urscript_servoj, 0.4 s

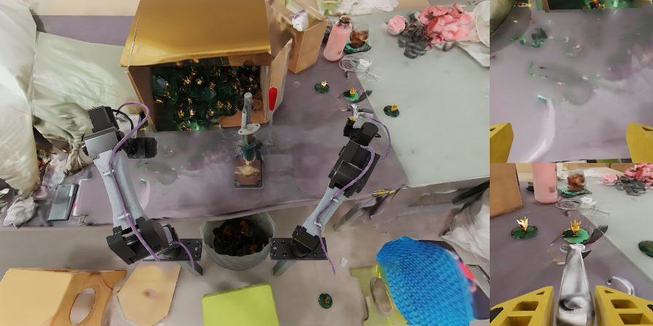R joints -34 121 66 43 -19 -6, 501 -508 139, 95 -25 -20, -25 -97 4, 24. L joints 24 72 84 -73 12 21, 270 312 286, 53 0 -85, 0 -100 0, 75. Camera -192 -19 1002, 49 -2 -87, -1 -100 1
servoj([-0.6008, 2.1115, 1.1504, 0.7460, -0.3296, -0.1106]) # right
rq_move(189) # right
servoj([0.4261, 1.2595, 1.4685, -1.2694, 0.2174, 0.3666]) # left
rq_move(49) # left

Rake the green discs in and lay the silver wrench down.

servoj([-0.5522, 2.3783, 1.4522, 0.8318, -0.0499, -0.0168]) # right
rq_move(255) # right
servoj([0.4261, 1.2595, 1.4685, -1.2694, 0.2136, 0.3635]) # left
